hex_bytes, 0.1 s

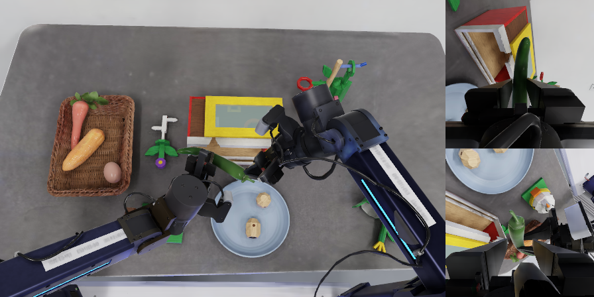R 87 634 260, -62 78 3, -55 -41 -73, 37. L -4 679 292, 36 44 82, 19 -90 40, 20. Camera 865, 4 90 43, 100 -4 0

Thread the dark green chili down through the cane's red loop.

80080080080080080091E7FB8038018068057FBD8E
